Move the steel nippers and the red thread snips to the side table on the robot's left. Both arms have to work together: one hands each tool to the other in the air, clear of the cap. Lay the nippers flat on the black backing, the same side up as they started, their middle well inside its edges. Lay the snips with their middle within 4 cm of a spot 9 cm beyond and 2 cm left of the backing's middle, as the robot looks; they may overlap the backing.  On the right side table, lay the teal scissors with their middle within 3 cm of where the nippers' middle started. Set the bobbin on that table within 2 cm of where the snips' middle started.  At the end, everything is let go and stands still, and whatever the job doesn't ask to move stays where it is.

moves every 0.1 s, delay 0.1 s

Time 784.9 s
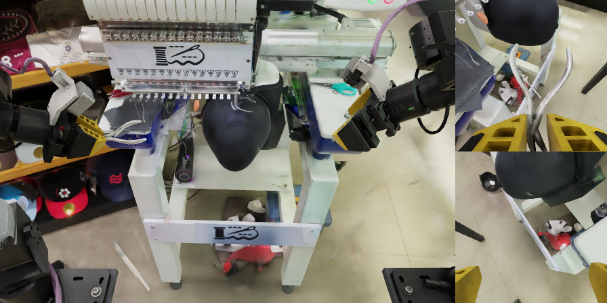C547 R552606366441572537556503583078 L439612363574558535544498410014

R536515549506536503484 L457507543502509497490
R533516550506537502476 L471508547501511496490
R533516550507539502484 L482510551499511496490
R528512554508533502485 L505511548497513495490
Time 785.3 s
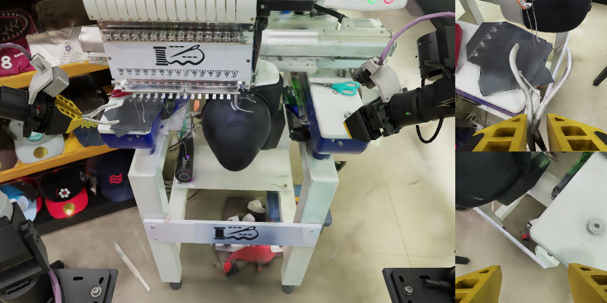C547 R561613376455571554579503561046 L422616383576557532537503407014

R524511558508528501493 L524510543495514495490
R516506554508519501500 L532507528494512495490
R509497551509512500500 L528504516493508495490
R505488539510507500500 L515502502493503495490
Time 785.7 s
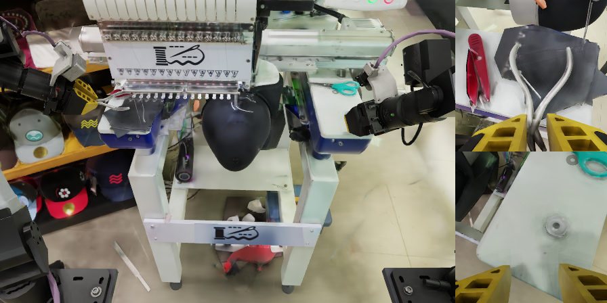C547 R567622388469572562591504541036 L427620400579557522523506403014

R503488528509505500500 L506500497493500495490
R503491517506504500500 L503501494493499495490
R503495513505503500500 L503501494494499495490
R502496512504503500500 L503501494494499496490
